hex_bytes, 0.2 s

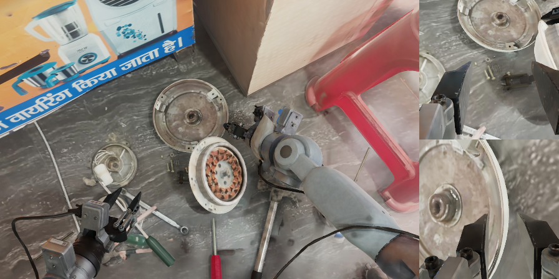R 49 1057 272, -44 80 42, 80 56 -23, 22. L -171 854 76, 30 64 71, 96 -21 -21, 44. Camera 1104, 0 98 22, 100 0 0

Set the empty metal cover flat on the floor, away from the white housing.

8068168E9800800800CDD7FD7DB7BF870862889908
